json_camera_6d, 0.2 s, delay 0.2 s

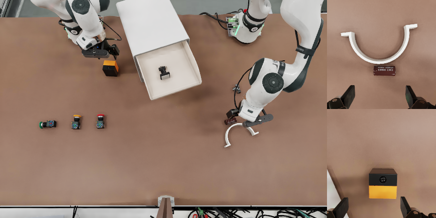R -307 -280 1079, 3 34 94, -100 -4 4, 88. L 375 30 979, 3 34 94, -96 27 -7, 86. Camera 1062, -2 -34 -94
{"right": {"position": [-0.307, -0.280, 1.079], "rotation": [-0.050, 0.940, -0.338, -0.998, -0.037, 0.044], "gripper": 0.088}, "left": {"position": [0.375, 0.030, 0.979], "rotation": [0.278, 0.900, -0.337, -0.960, 0.271, -0.068], "gripper": 0.086}}

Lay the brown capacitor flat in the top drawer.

{"right": {"position": [-0.305, -0.287, 1.073], "rotation": [-0.064, 0.938, -0.341, -0.998, -0.055, 0.038], "gripper": 0.089}, "left": {"position": [0.375, 0.038, 1.004], "rotation": [0.261, 0.907, -0.330, -0.965, 0.251, -0.073], "gripper": 0.086}}
